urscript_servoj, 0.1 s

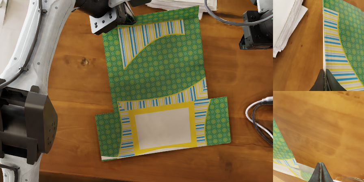R joints -2 133 125 -89 -21 -15, 426 -186 104, -10 36 -93, 18 -91 -37, 0. L joints -9 137 128 -75 39 62, 463 51 113, -3 -64 -77, -95 -22 21, 2. Camera 153 21 951, 19 1 -98, 5 -100 0
servoj([-0.0373, 2.3272, 2.1791, -1.5449, -0.3639, -0.2652]) # right
rq_move(255) # right
servoj([-0.1544, 2.3970, 2.2336, -1.3130, 0.6805, 1.0810]) # left
rq_move(249) # left

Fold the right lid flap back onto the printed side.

servoj([-0.0127, 2.3486, 2.0826, -1.4290, -0.4423, -0.2407]) # right
servoj([-0.1431, 2.4411, 2.1590, -1.3274, 0.7554, 1.1045]) # left
rq_move(255) # left
